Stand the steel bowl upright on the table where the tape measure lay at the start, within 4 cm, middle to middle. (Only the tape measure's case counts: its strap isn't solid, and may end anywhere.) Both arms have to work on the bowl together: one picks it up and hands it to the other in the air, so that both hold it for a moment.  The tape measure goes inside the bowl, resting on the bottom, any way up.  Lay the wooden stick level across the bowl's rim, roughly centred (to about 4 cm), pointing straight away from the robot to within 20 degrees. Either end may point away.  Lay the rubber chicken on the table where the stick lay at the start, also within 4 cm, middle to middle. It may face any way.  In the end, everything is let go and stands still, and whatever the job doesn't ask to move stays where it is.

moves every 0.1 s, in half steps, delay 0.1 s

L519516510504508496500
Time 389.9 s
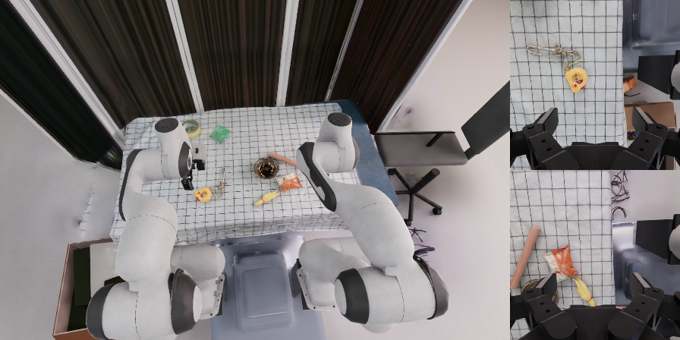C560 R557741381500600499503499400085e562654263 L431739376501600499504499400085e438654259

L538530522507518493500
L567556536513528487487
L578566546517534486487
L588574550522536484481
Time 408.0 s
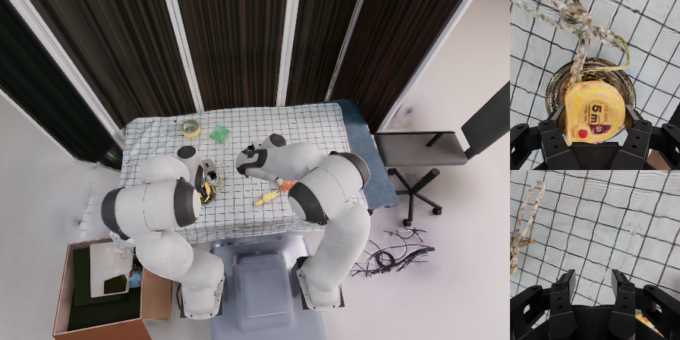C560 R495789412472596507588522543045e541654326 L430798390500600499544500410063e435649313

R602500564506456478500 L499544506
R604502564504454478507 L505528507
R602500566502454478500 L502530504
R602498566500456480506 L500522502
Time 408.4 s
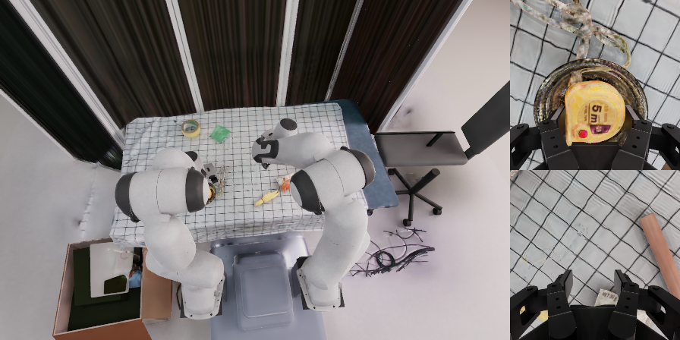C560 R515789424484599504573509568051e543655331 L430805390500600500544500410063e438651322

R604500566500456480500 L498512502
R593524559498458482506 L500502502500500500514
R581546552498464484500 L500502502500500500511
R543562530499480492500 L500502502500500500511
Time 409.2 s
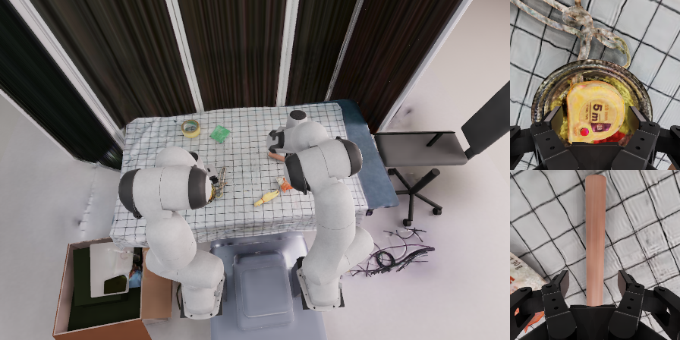C560 R540801440501600500542500591058e542666348 L430803391500600500545500411074e437651320

R500496498 L496434496
L498440496
L500448498
L500476498
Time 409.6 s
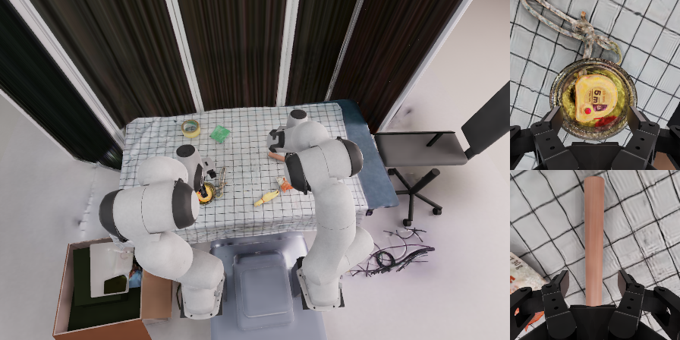C560 R540801439500600500542500591058e542665348 L430791390500600500545500411074e433648309

L498496498
L498506498
L500504500
hold
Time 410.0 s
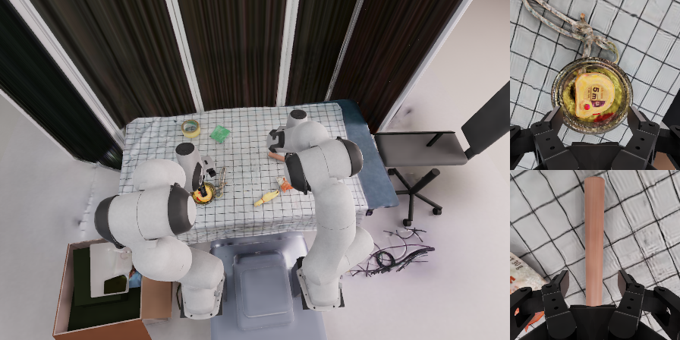C560 R540801439500600500542500591058e542665348 L430789390500600499545500411074e432647306

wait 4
R500506500
R502512500
R502514500
R502516502
R500514502
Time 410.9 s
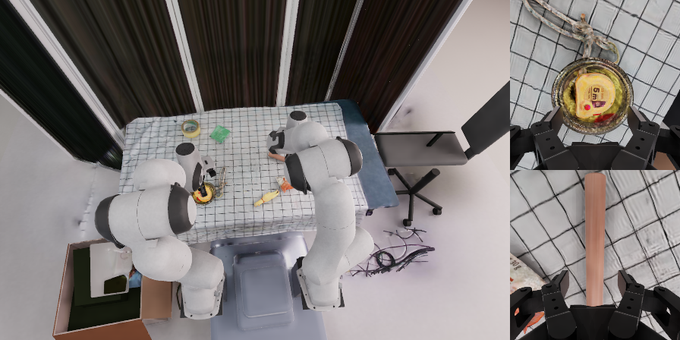C560 R541802439501600500542500591058e542666348 L430789390500600500545500411074e432647306

R502514502
R502516502
R502516504
R500514504
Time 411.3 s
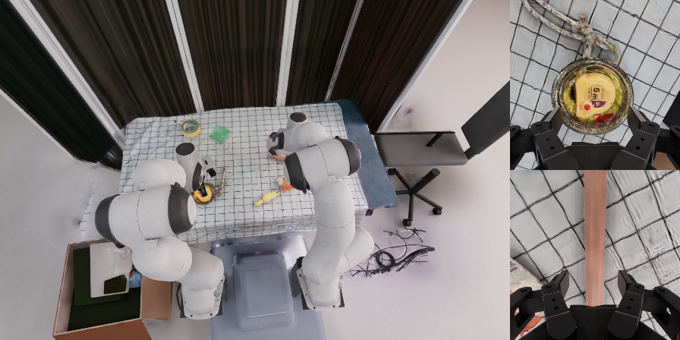C560 R541805439501600500542500591058e541667349 L430789390500600500545500411074e432647306

R500514504
R500516502
R500516502
R500516504
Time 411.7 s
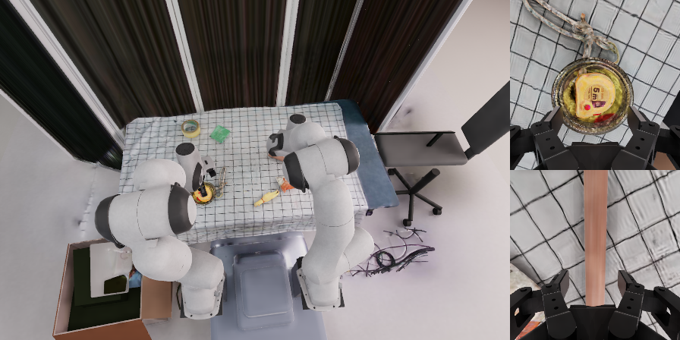C560 R541808439501600500542500591058e541668351 L430789390500600500545500411074e432647306

R500514504
R500514504
R500510504500500502460
R500506504500500502460
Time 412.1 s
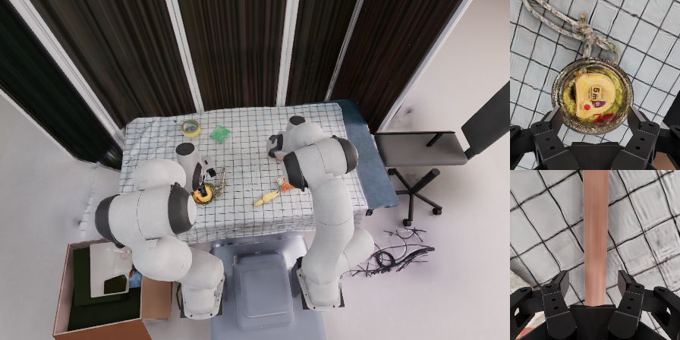C560 R541810439501600500542500591056e541670352 L430789390500600500545500411074e432647306

R502502504500500502460
R500502502500500500460
R500502502500500500466
R498502502500500500475
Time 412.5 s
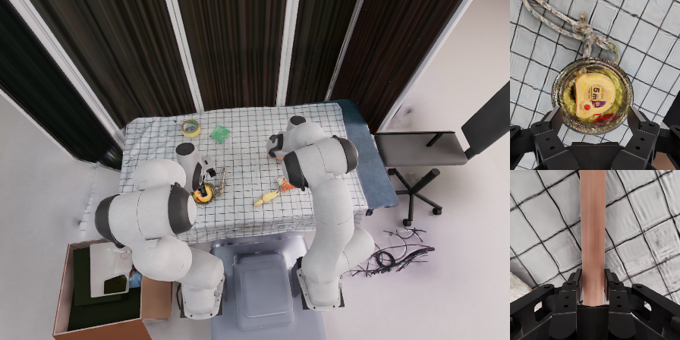C560 R541810439500600500542500591025e541670352 L430789390500600500545500411074e432647306

R500504502500500500475
R500502502500500500475
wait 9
R502478500 L474496498
R502452500 L450490497
R491408493498502500490 L416480494
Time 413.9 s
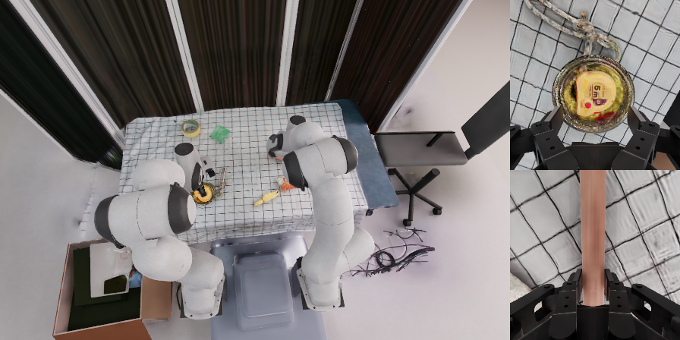C560 R541808440500600500542500591025e541669351 L427789390500600500545500411074e431647305

R481386486498506500490 L409474489
R441416466498516500490 L403474489
R410456451500524500490 L405476489
R387490443500526498490 L406476491
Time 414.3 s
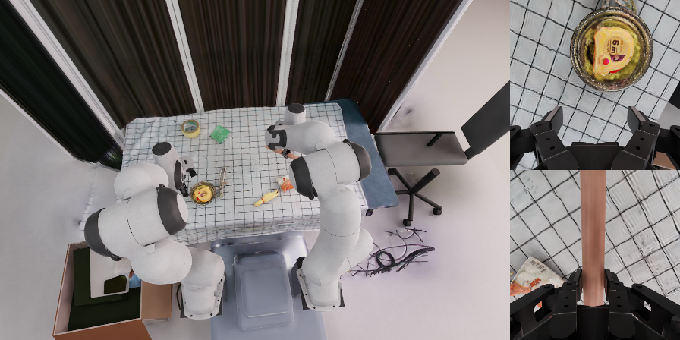C560 R532790436499600500550501587025e543660340 L408785388500600500545500411074e427647301

R386492449500528498490 L406474491
R396490452500530498490 L405476489
R396492450500530500490 L405476489
R390492447500528500490 L406478491
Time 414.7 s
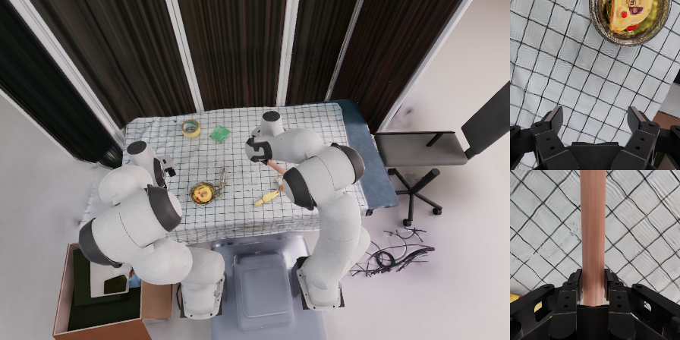C560 R508789426500600500568500574025e538658335 L387780386500600500545500411074e425647300

R390490449500528500490 L406478493
R392492452500530498490 L422482495
R394492452500530498490 L436484494
R392494454500528498490 L472492497
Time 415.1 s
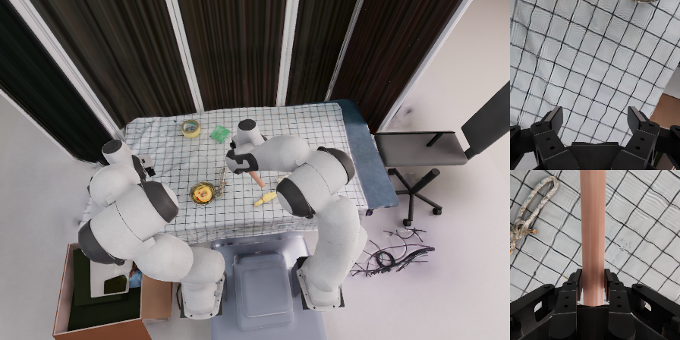C560 R483788414500600500582501557025e532658330 L369776385500600500545500411074e423648302

R392494454500528498490 L492498499
R392494454500530498490 L504502500
R390494453500530500490
R390494453500528500490
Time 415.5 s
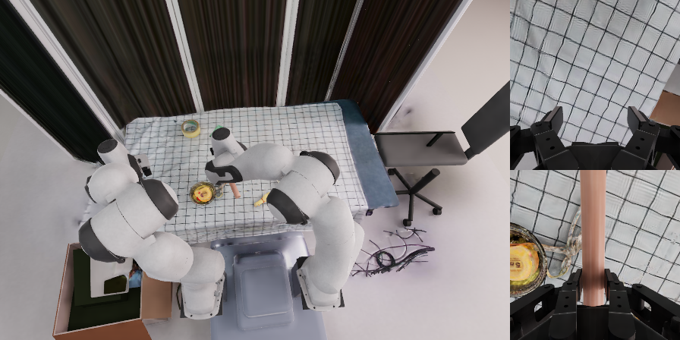C560 R459787404500600500593500537025e524661328 L367775385500600500545500411074e423648303

R392492454500528498490
R396502456500528498490
R399510460500526498490
R436530476500518500490
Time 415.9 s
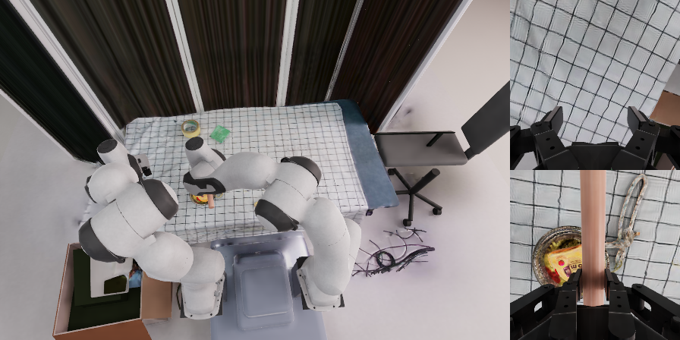C560 R436788393500600500599500517025e515666326 L367775385500600500545500411074e423648303

R467542489500510500490
R496526502
R498502502
R498486500
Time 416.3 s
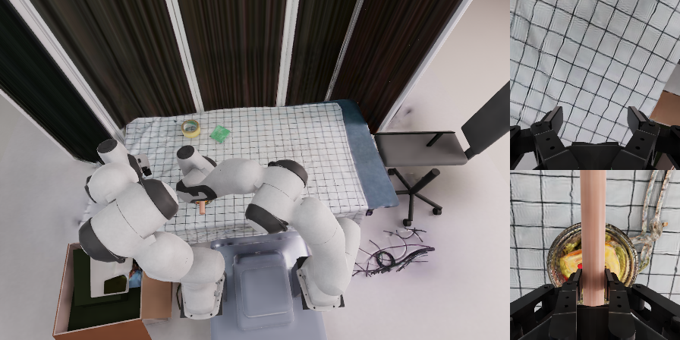C560 R429795391500600501599500510025e509672327 L367775385500600500545500411074e423648303

R502490498
R504498500
hold
hold
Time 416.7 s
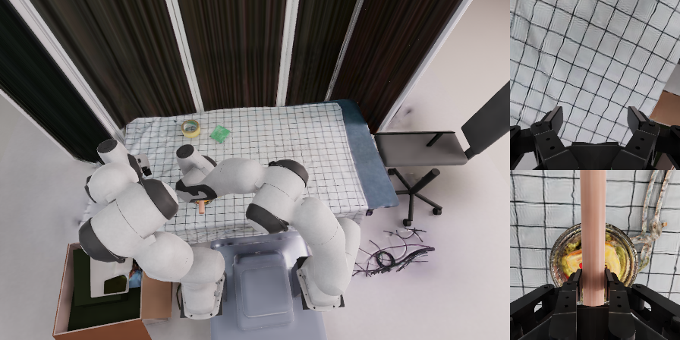C560 R429794391500600500599500510025e509671327 L367775385500600500545500411074e423648303

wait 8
R500510498
R500522498
R498532500
R498534504
